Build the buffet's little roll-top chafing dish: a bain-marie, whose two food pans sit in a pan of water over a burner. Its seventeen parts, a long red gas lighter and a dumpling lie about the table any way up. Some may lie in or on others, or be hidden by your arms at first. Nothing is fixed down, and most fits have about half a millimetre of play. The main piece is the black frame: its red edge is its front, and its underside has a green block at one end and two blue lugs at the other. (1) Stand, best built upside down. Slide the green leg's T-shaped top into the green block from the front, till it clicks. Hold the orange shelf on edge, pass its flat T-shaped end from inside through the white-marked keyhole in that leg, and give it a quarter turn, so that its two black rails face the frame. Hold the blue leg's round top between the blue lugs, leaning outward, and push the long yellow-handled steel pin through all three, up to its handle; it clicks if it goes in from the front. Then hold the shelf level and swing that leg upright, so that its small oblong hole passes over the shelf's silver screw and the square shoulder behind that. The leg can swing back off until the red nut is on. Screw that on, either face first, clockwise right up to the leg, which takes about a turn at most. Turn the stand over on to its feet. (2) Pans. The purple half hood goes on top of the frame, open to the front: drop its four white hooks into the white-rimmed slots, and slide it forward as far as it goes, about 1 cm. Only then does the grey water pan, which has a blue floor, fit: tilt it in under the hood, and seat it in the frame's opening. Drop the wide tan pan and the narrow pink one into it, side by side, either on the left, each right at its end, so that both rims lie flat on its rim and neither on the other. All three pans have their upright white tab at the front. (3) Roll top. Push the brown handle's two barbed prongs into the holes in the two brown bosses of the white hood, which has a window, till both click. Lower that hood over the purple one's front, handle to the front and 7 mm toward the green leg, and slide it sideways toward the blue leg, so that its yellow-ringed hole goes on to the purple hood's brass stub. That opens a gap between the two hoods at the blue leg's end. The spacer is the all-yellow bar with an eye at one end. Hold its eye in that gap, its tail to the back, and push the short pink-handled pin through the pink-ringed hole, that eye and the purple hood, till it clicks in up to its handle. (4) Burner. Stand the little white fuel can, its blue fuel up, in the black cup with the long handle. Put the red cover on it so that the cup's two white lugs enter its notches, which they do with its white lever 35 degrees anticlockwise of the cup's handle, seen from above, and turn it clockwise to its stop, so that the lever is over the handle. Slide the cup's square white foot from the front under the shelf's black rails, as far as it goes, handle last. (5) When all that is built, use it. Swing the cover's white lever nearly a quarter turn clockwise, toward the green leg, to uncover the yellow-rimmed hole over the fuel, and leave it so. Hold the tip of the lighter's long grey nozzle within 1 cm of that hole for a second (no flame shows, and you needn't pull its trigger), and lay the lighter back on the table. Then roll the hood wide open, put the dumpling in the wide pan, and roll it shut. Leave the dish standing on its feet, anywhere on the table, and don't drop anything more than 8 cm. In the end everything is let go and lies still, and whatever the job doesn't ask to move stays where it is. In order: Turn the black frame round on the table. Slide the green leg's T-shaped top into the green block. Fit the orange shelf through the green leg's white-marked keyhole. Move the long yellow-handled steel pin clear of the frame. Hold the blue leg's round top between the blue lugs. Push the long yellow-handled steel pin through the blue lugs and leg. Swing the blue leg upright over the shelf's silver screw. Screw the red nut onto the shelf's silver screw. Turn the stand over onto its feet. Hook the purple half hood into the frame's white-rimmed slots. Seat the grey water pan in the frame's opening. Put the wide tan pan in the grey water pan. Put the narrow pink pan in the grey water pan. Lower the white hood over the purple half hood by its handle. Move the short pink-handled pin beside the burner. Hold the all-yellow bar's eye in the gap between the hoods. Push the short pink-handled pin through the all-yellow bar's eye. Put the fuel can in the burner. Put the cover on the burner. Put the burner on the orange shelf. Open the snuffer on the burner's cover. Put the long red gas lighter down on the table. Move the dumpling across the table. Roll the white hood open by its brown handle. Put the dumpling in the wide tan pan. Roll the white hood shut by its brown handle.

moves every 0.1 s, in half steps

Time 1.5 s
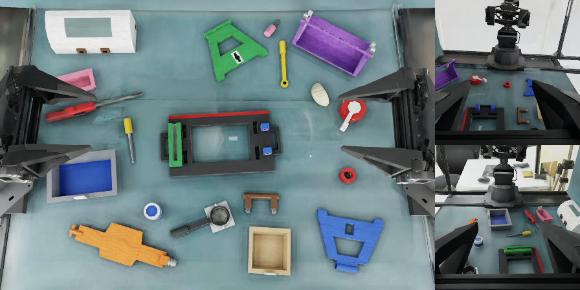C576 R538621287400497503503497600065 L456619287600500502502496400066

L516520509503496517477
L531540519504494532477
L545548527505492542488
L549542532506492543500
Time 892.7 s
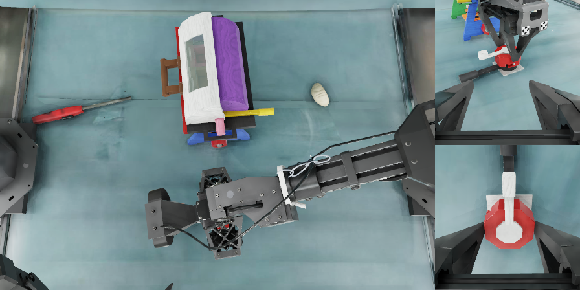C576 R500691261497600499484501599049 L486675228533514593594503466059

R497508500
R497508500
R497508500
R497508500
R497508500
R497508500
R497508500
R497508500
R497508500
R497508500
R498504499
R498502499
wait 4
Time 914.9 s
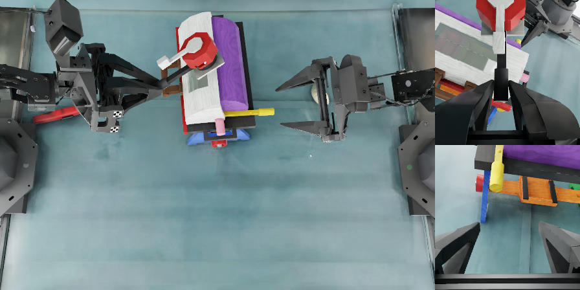C576 R526674313407537497490483598061 L475638310588543519535467412014

R486508558481500521500 L452524569493470503490
R485506563480500522500 L448526571493468503490
R481506555481496523500 L446526570493466503490
R483506549482494522500 L449528562492468504490
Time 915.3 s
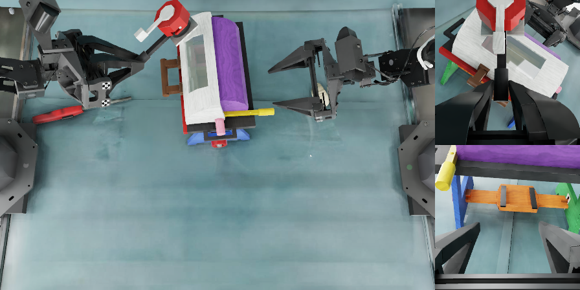C576 R523675323403524493490492599061 L466640322583543535551464422014

R479506544484490523500 L447530558492468504490
R474506540486486524500 L443534558493468507490
R475504536487486525500 L442534555494470508490
R487502522491492516500 L439540552496470512490
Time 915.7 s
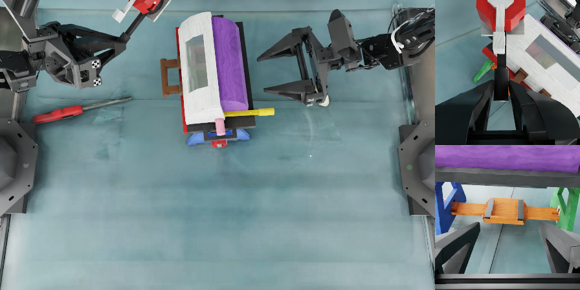C576 R518676330402510484484498599061 L457643331575545549565464433014

R496500509495496507500 L435548547499472516490
L435552545497474518490
L456540528498482513490
L455548522502490521490
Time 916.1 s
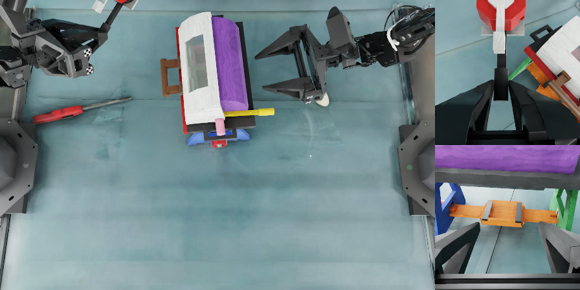C576 R518676331402508483483498598061 L448648338565549559576470442014

L450560519507496532490
L457554516505496528490
L460558511507500532490
L462566505510506539490
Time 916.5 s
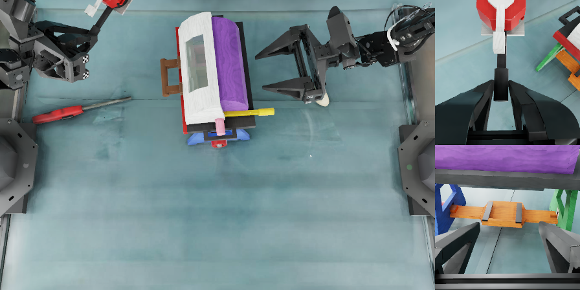C576 R518675331402508483483499598061 L441654341556554563580486442014

L467570501511514544490
L472568498511520544490
L484566489507526539490
L490564483505528538490
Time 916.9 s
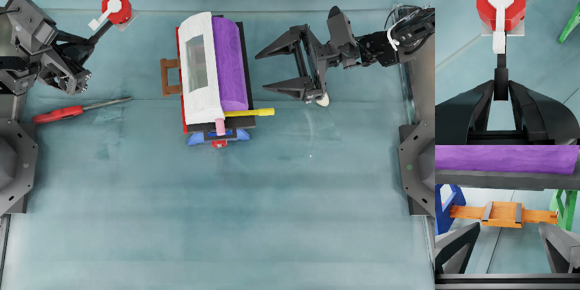C576 R518675331402508483483499598061 L438664341549561562572513432014

L503560475502534536490
L512558469498536530490
L525554457494540523490
L533552450489542519490
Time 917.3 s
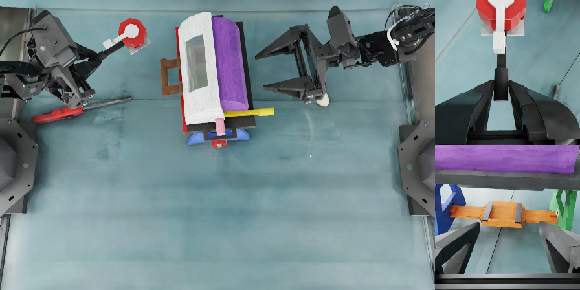C576 R518675331402508483483499598061 L441671336551568553551525418014

L540548443487546515490
L542544439483544510490
L546534442478542504490
L544526448477540501490
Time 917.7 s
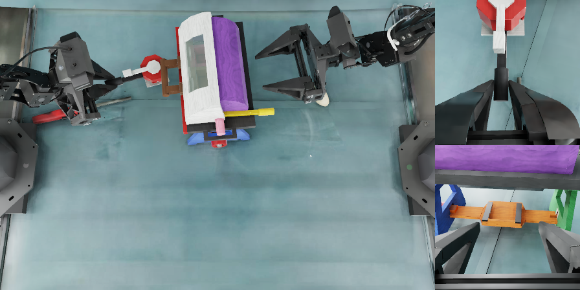C576 R518675331402508483483499598061 L448677326559574532526520405014

L531520463482530502490
L524512480479524495490
L527508490474526489490
L526510498478516490490
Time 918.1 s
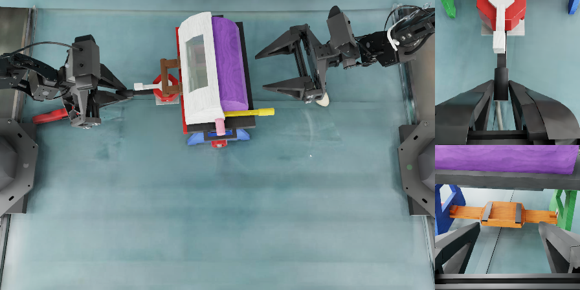C576 R518675331402508483483499599061 L453679322565575513509509401014

L523512502485506494490
L523514499491502499490
L521512498494500498490
L519512497
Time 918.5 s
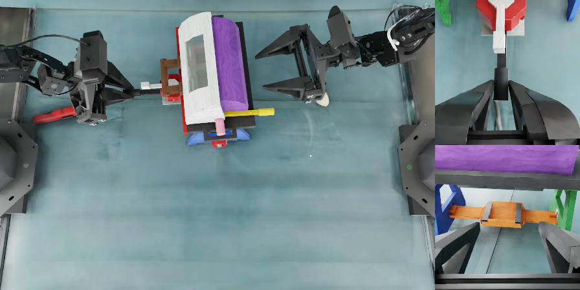C576 R518675331402508483483499599061 L456681323566574509507506400014

L518512498
L518512498494500498490
L514510498
L510506497
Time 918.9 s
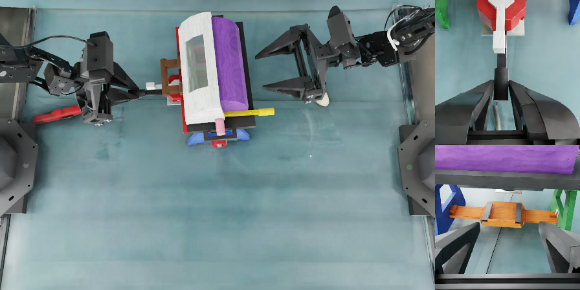C576 R518675331402508483483499599061 L458682324566574509507506400014

L507502497
L505504496
L503504495
L503504495
L503504495
L505504493
L503502495
L503504495
L503504495
L503504495
L503502495
L503502495
L503504495
L503502495
L503502495
L503504495
L503504495
L505502496494496498490
L507500500492492497490
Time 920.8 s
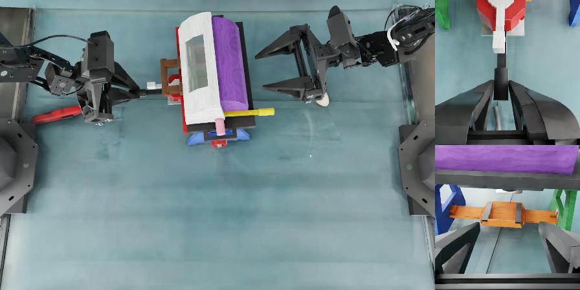C576 R518675331402508483483499599061 L458682324567574509508505400014

L507498493494490498490
L506496487496490499490
L505498486496494499490
L501500488
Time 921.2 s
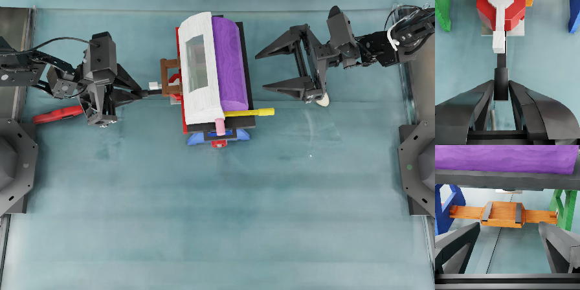C576 R518675331402508483483499599061 L459681323566574511511505401014

L500502493
L497504493
L499504494
L499504494
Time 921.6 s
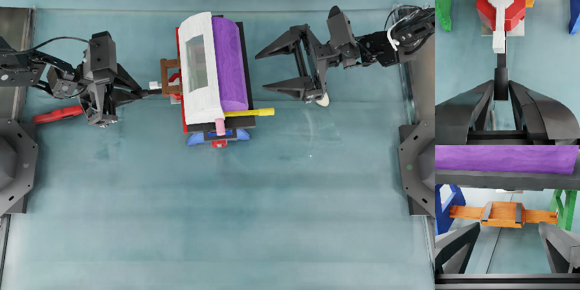C576 R518675331402508483483499599061 L459681323566574512512505401014

L497504493
L497504493
L499504492
L499504492
L499504494
L499504494
L497504493
L497504493
L497504493
L499504494
L495508489494502501490
L494510484493504503490
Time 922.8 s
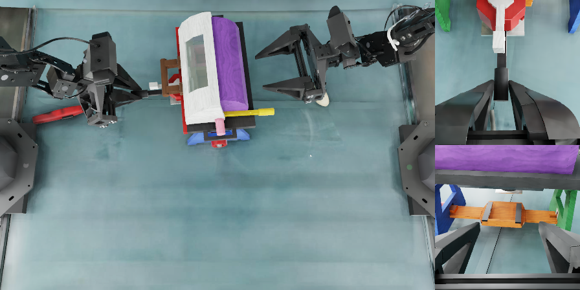C576 R518675331402508483483499599061 L459681323566574511511505401014

L493512483493504503490
L496506492494498501490
L501500498497494498490
L501500498495494497490
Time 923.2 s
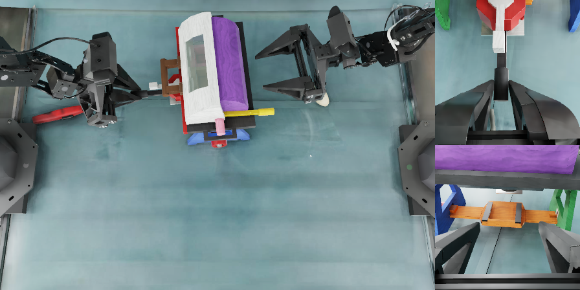C576 R518675331402508483483499599061 L459681323566574512512505401014

L501502496
L499502494
L499504492
L499504492
L499504492
L499504492
L499504492
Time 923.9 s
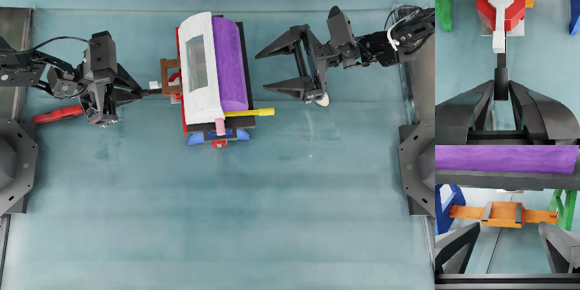C576 R518675331402508483483499599061 L459681323567574512512505401014

L499504492
L497504493
L496506495
L497506498
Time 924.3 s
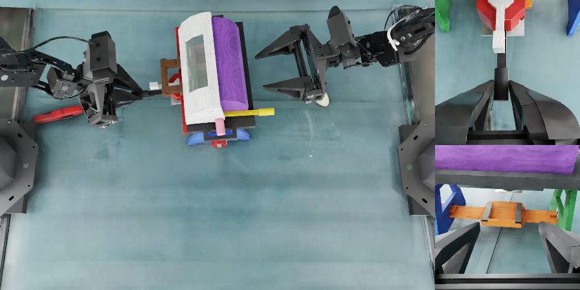C576 R518675331402508483483499599061 L460681322567573511512503401014

L496506495
L495506497
L497506498
L497504498
L497506498
L497504498
L497504498
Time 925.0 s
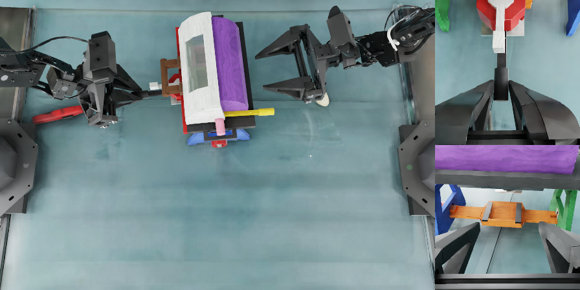C576 R518675331402508483483499599061 L459681322567573511512503401015

L497504498
L497504498
L498504499
L495506497500504503490
L495508494502506504490
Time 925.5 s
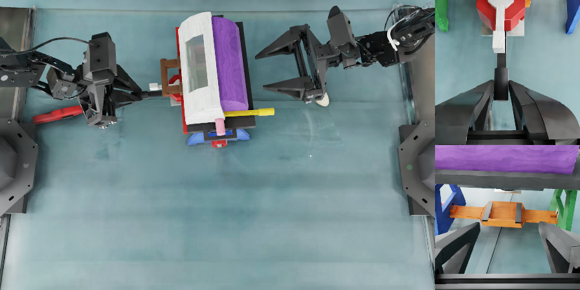C576 R518675331402508483483499599061 L459681322567574510511504401015

L493508495502504504490
L492510497
L494508498
L494508498
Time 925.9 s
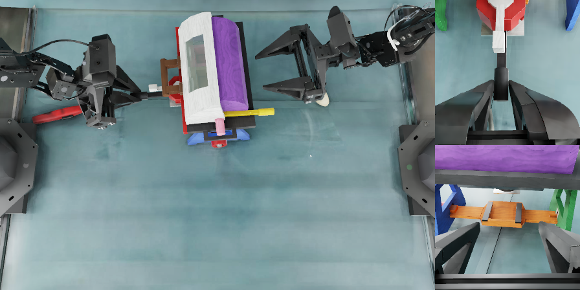C576 R518675331402508483483499599061 L459681322566574510510505401015

L494508498
L497506498
L497506498
L495506497
L497506498
L497506498
L497506498
L497506498
L497506498
L497504498
L497506498
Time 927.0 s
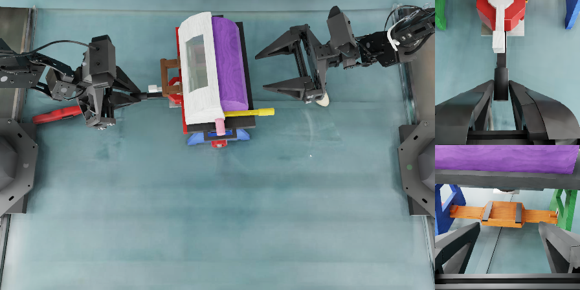C576 R518675331402508483483499599061 L459682322566574510509506401015

L498504499
L498504499
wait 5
L507500500
L516502501
L515500503
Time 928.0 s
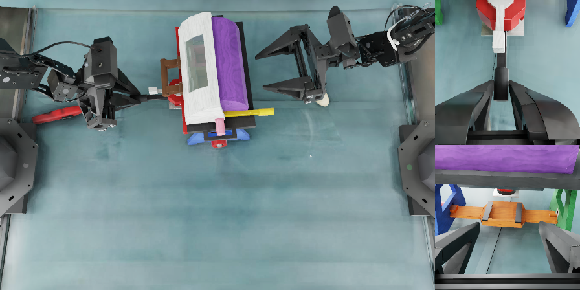C576 R518675331402508483483499599061 L459683321565575510510504401015

L520496507
L525492510
L525492510
L521496508
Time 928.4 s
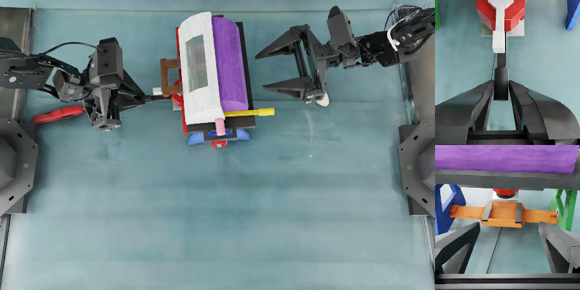C576 R518675331402508483483499599061 L460684321565576509510504401015

L520500507
L519502508
L517498507
L514492508
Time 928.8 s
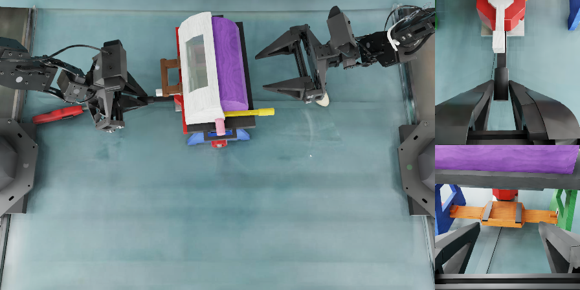C576 R518675331402508483483499599061 L461686321565576510510504401015

L511488508
L513488506
L513488506
L513488506
L513488506
L513488506
L513488506
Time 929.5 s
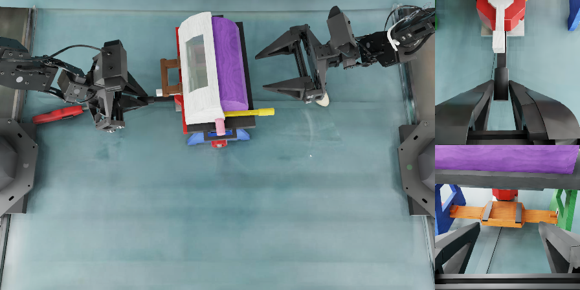C576 R518675331402508483483499599061 L462686321565576509510504401015

L513488506
L508492506
L507492505
L505494503
L505494503
L505494503
L505494503
L505494503
L505494503
L505494503
L505494503
L506494502
L504496501
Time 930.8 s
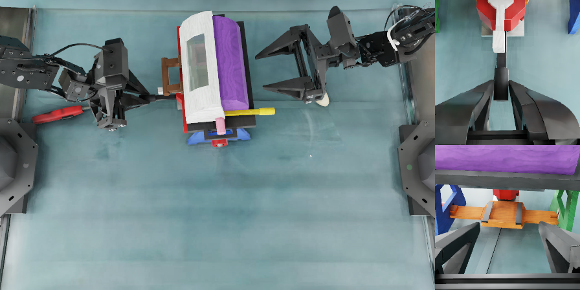C576 R518675331402508483483499599061 L463685322565575510510505401015

L503496502
hold
L502496501
L502496501
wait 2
L502496501
hold
L496498499
L488498499
L484498499
L478500497
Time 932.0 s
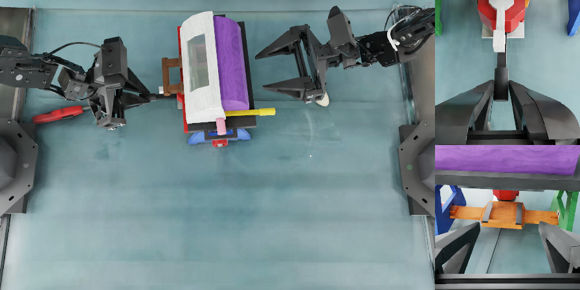C576 R518675331402508483483499599061 L463684322566574510509505401015

L476504496
L473506496
L472508495
L475510494
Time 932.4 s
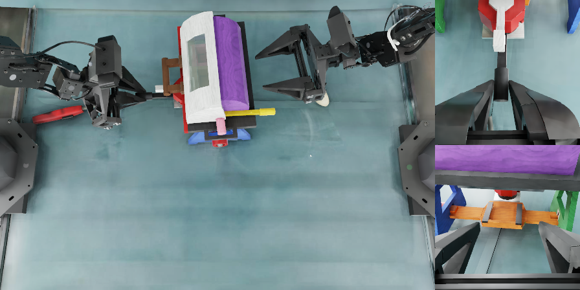C576 R518675331402508483483499599061 L461683322567573510509506401015

L477512494
L482512495
L482512495
L483512496
L483512493
L483512493
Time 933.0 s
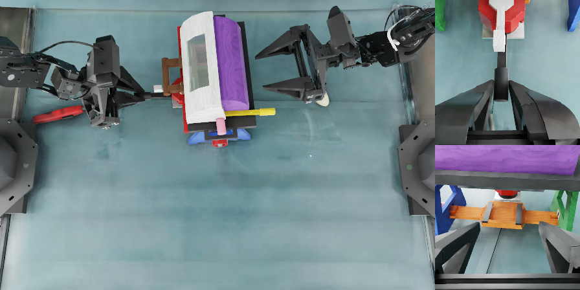C576 R518675331402508483483499599061 L460683322567573511509506401015

L483512493
L485510494
L485510494
L485512494
L485512494
